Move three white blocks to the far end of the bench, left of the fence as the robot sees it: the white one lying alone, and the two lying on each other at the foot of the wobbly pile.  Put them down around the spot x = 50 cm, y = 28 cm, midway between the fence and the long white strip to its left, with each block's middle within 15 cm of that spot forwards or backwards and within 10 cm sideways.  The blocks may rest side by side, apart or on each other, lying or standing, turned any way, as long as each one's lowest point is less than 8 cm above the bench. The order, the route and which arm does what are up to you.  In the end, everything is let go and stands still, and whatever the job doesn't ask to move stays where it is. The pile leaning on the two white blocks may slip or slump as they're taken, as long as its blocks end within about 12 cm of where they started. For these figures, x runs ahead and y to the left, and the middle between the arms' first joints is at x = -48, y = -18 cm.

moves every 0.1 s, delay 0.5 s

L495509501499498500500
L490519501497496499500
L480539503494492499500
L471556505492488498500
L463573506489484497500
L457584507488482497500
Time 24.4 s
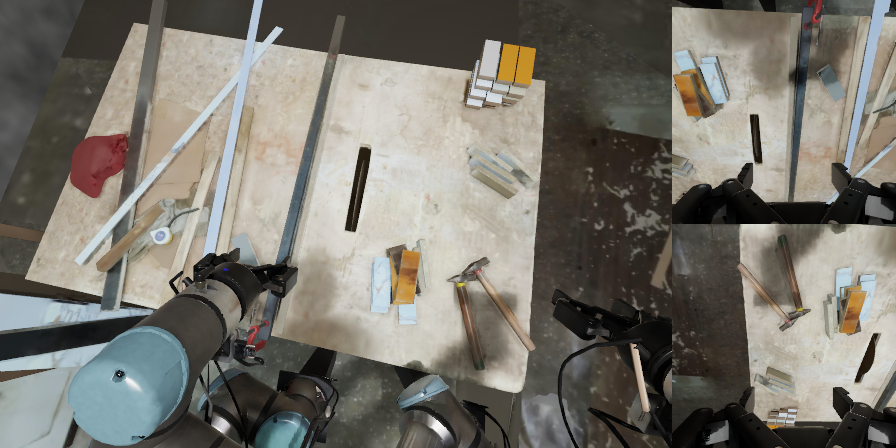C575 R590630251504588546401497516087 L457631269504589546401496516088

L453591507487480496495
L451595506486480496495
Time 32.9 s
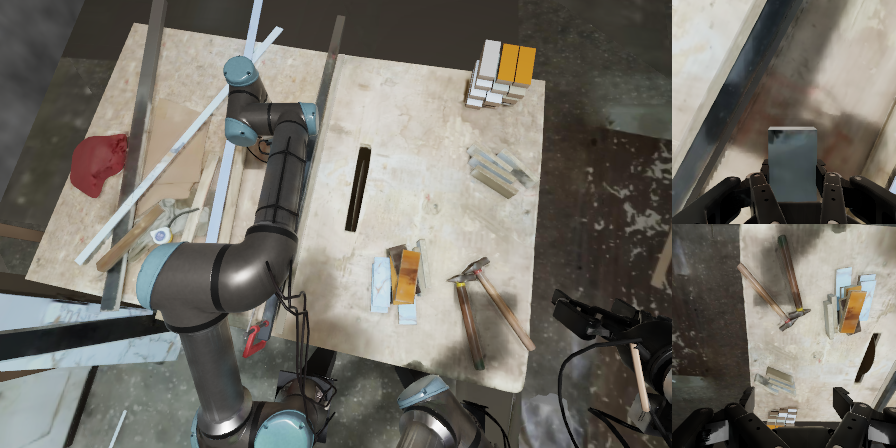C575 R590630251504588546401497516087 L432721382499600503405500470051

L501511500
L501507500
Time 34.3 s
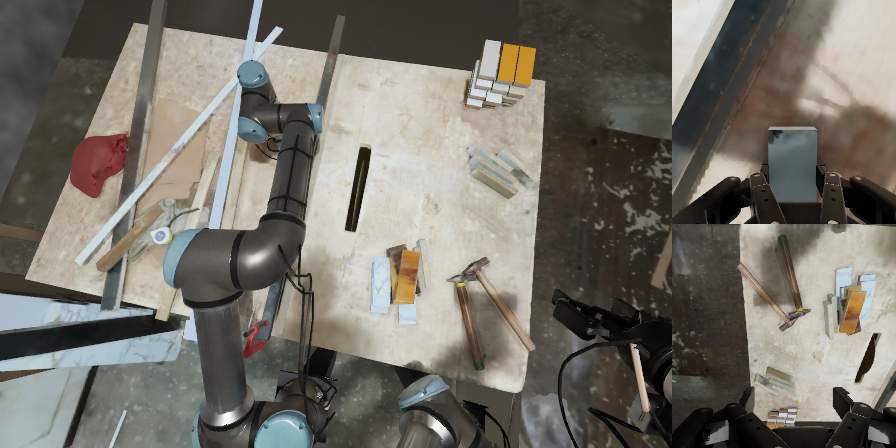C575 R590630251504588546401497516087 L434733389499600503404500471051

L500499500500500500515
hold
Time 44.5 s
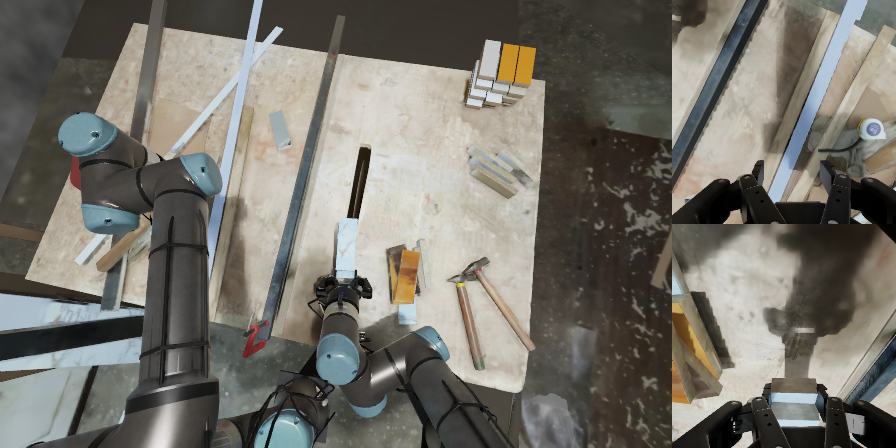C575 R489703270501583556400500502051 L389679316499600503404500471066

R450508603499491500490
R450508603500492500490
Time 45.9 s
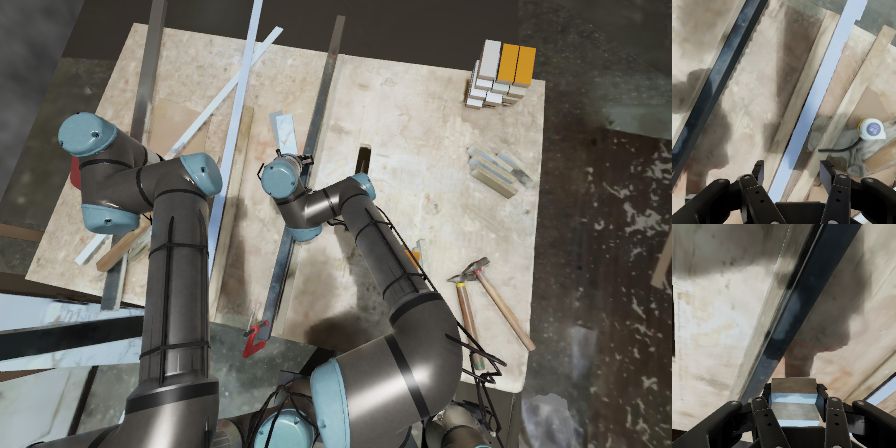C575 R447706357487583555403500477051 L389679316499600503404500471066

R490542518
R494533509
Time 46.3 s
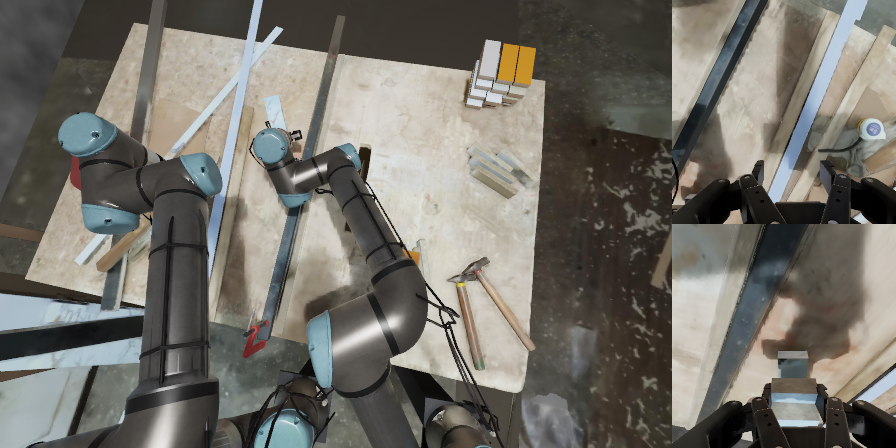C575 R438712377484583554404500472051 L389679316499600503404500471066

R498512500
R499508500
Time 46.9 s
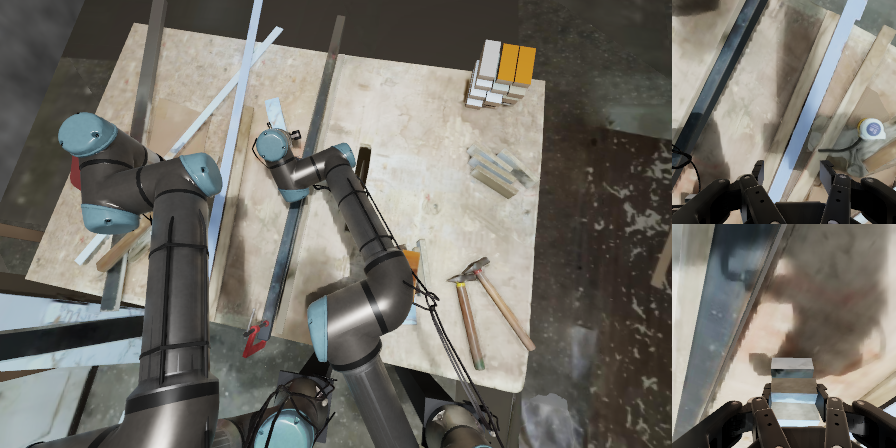C575 R435724383484583554404500471051 L389679316499600503404500471066

R499504499
R499502499
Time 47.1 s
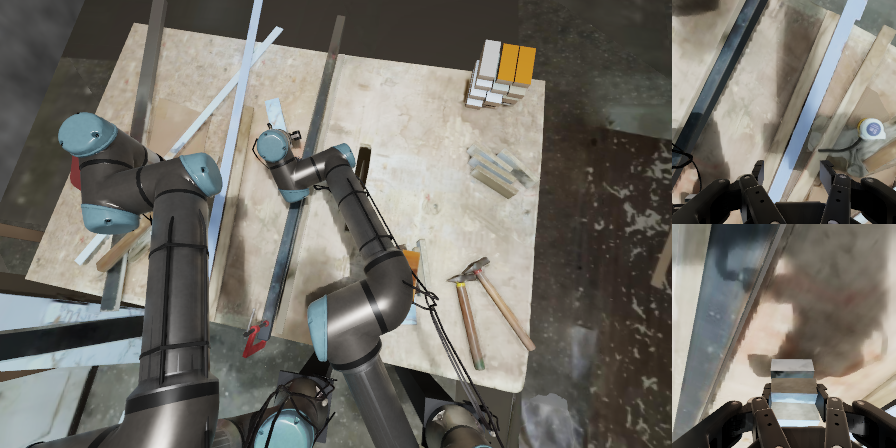C575 R435725383484583554404500471051 L389679316499600503404500471066

hold
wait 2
R500499500500500500515
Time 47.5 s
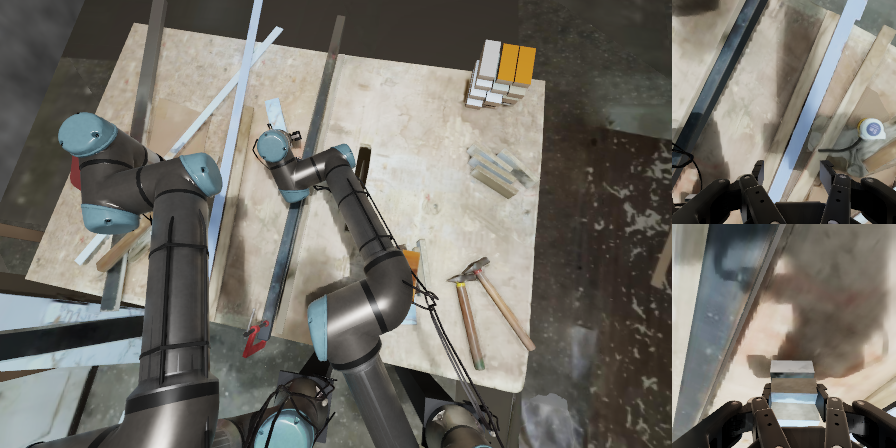C575 R435726383483583554404500471051 L389679316499600503404500471066

R500499500500500500515
R500499500500500500515
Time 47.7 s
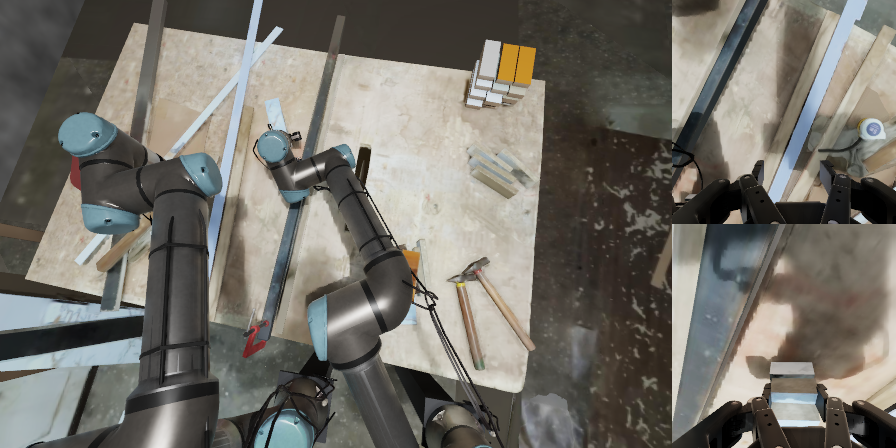C575 R435726383483583554404500471051 L389679316499600503404500471066

R500499500500500500515
R502489493500500500515
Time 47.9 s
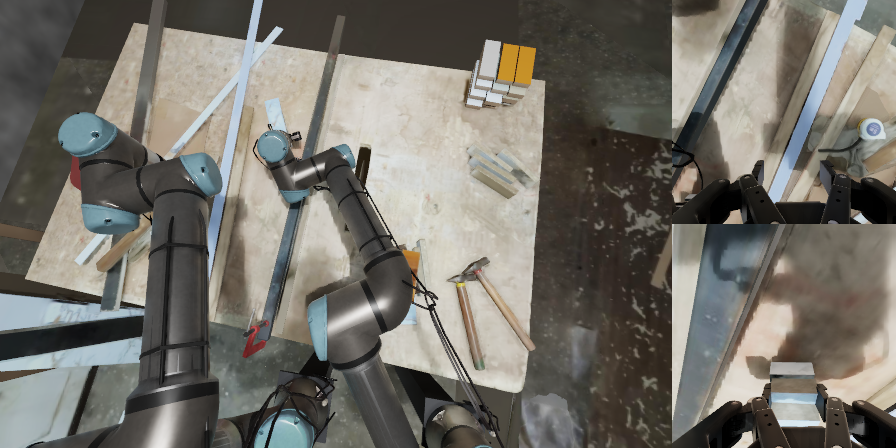C575 R435726383483583554404500471051 L389679316499600503404500471066

R504479488
R508461476
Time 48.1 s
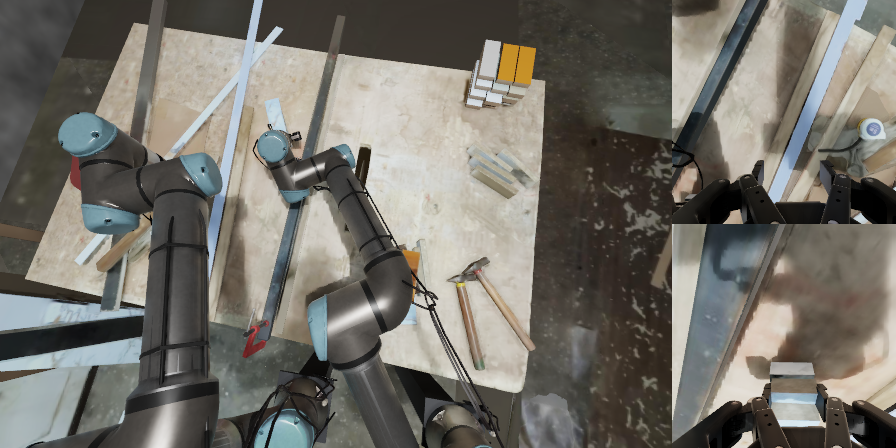C575 R435726383483583554404500471051 L389679316499600503404500471066

R511444468
R513434461
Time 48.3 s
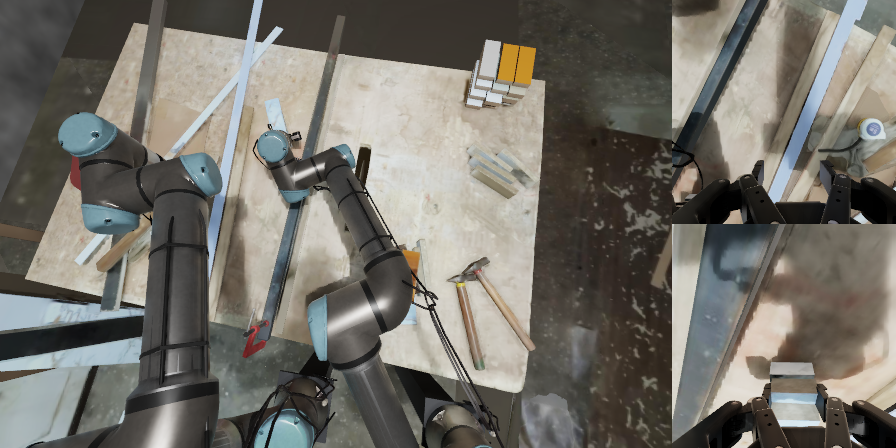C575 R435726383483583553404500471058 L389679316499600503404500471066

R514429457
R513437462
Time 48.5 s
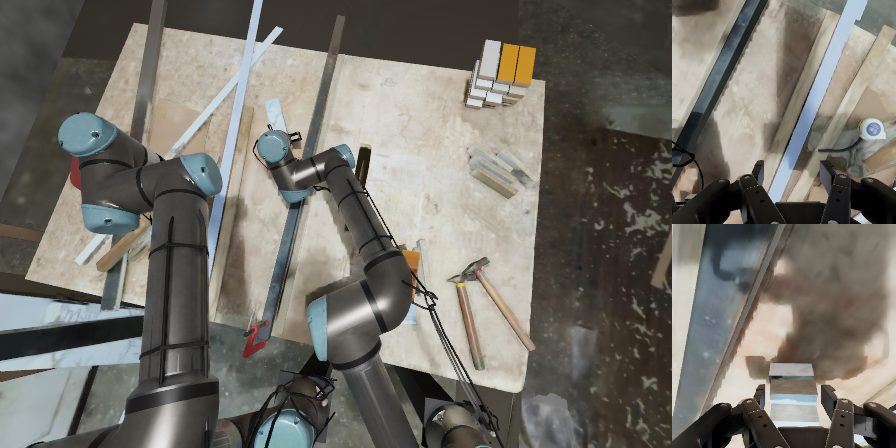C575 R435726382484583553404500471066 L389679316499600503404500471066

R511447468
R508463478
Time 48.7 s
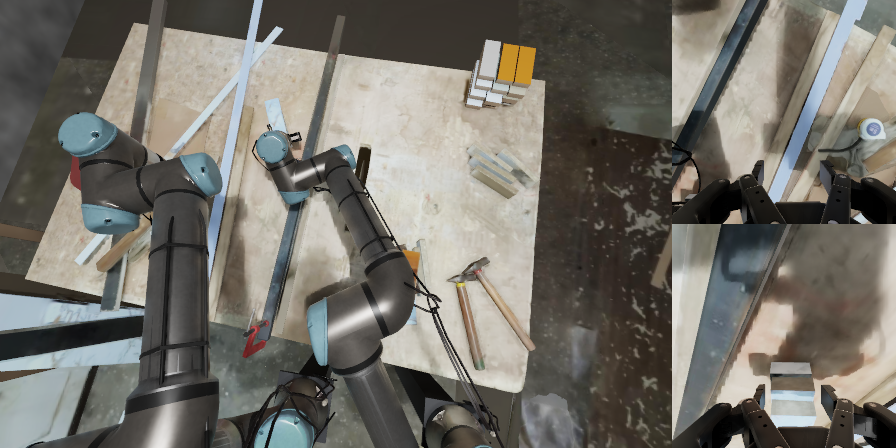C575 R435723380484583553404500471066 L389679316499600503404500471066

R505476486
R503486493
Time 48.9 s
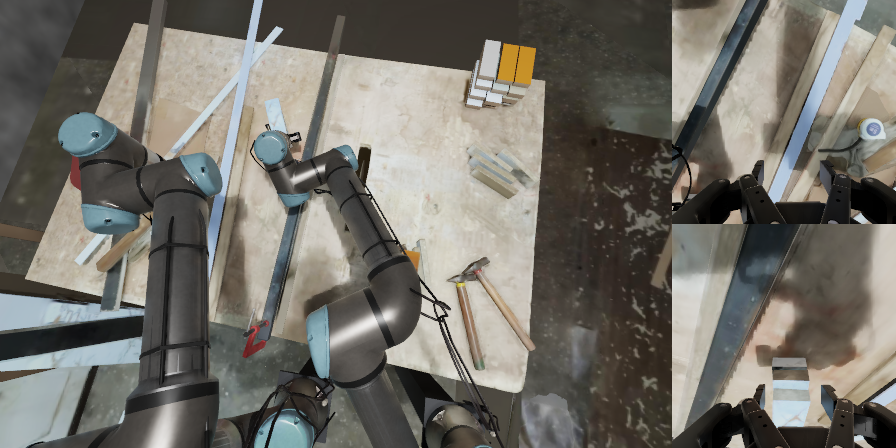C575 R437715376483583553404500471066 L389679316499600503404500471066

R502492497
R502495499
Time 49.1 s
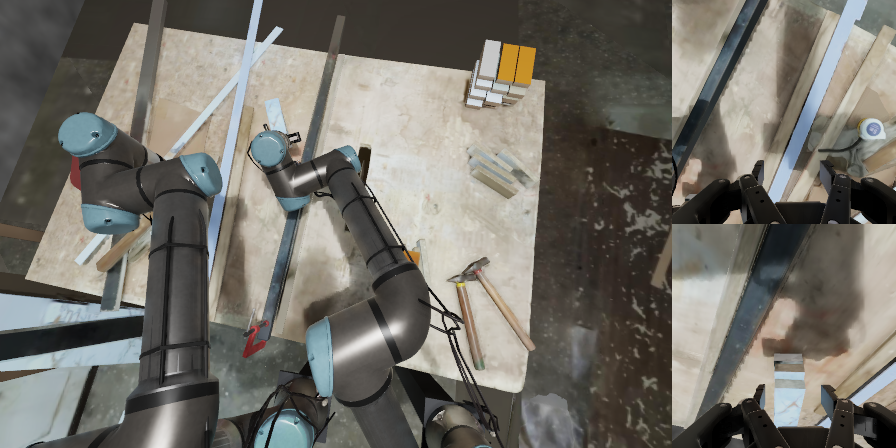C575 R438707371483583553404500471066 L389679316499600503404500471066

R501496500
R501498500
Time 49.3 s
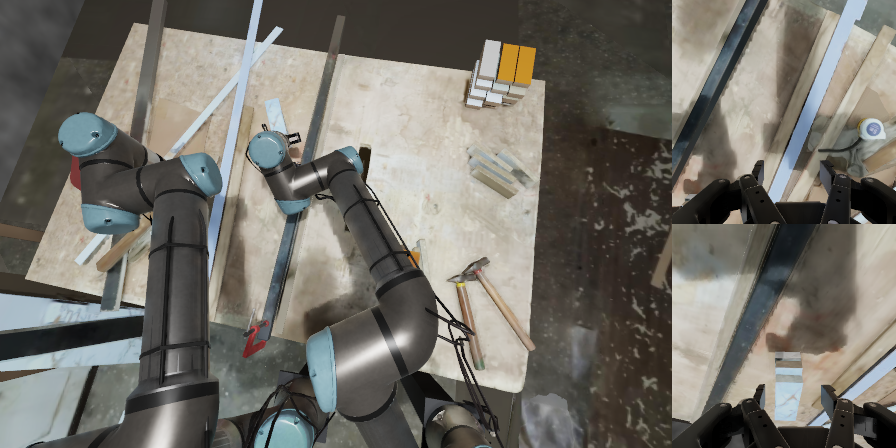C575 R439703368483583553404500471066 L389679316499600503404500471066

hold
hold
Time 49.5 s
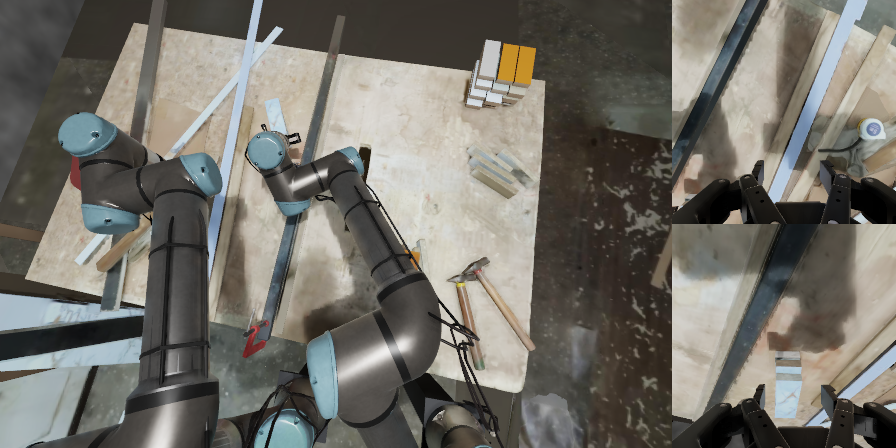C575 R439701366483583553404500471066 L389679316499600503404500471066

hold
hold
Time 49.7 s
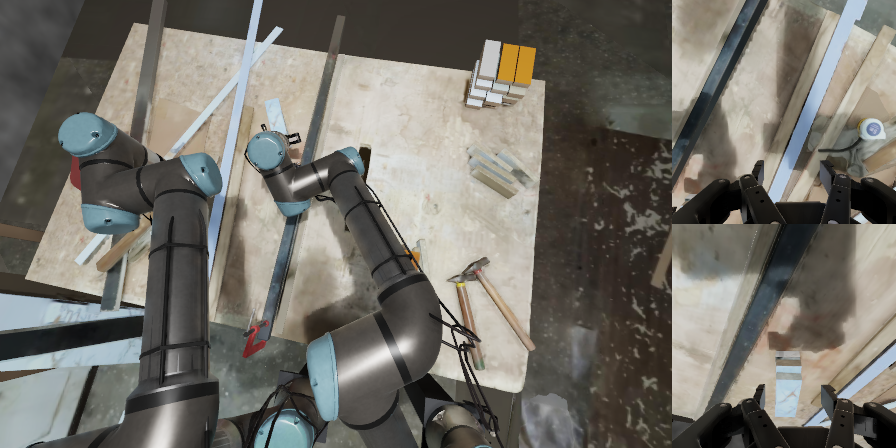C575 R439700366483583553404500471066 L389679316499600503404500471066

hold
hold
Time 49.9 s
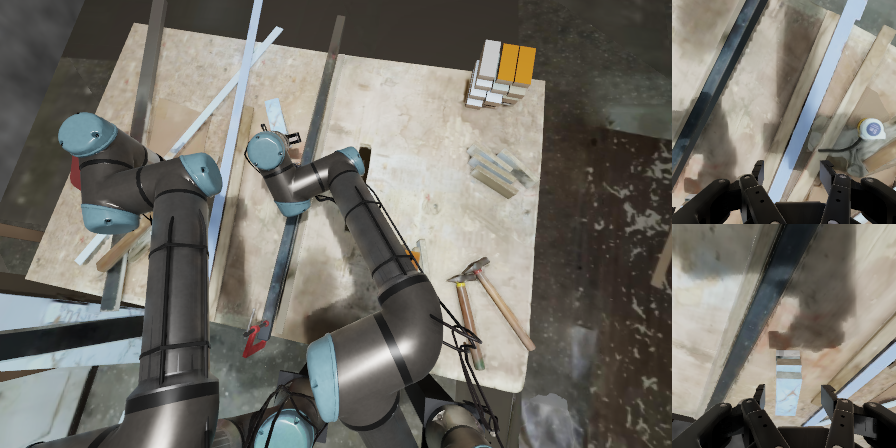C575 R440700366483583553404500471066 L389679316499600503404500471066

hold
hold
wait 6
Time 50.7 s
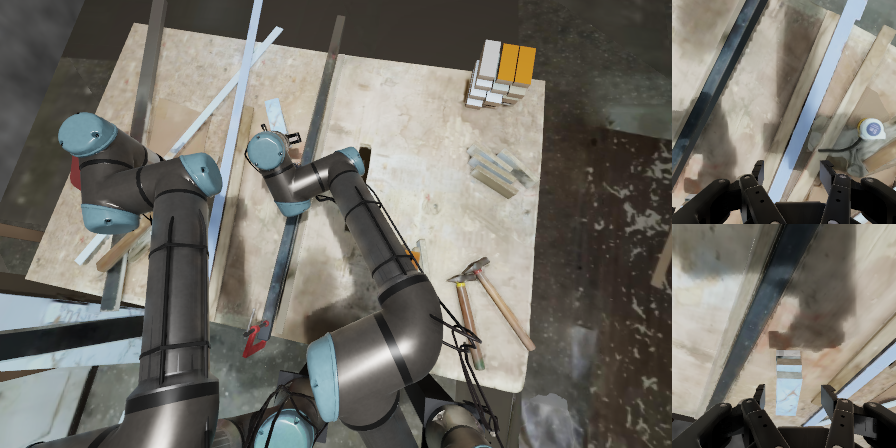C575 R440700366483583554404500471066 L389679316499600503404500471066

done
